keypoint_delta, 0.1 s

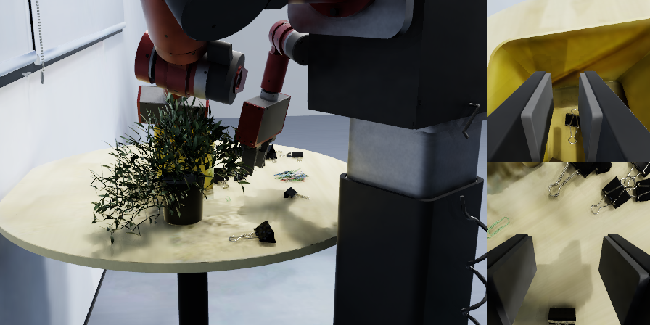R 18 353 1216, -22 97 10, 42 0 91, 45. L -163 318 1356, -11 70 71, 99 10 6, 17. Camera 411, 0 28 96, 100 0 0

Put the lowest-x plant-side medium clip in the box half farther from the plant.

R533481481503501504499501496 L502461490495500499504501500
